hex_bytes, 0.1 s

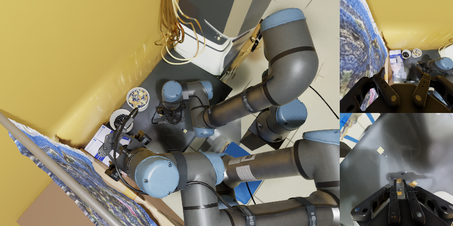R 6 1239 367, 0 100 0, -98 0 -18, 20. L -140 784 117, -39 87 30, 62 1 79, 88. Camera 1255, 0 96 28, 100 0 0

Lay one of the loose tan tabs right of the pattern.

800800804800800800C29800800800800800800000
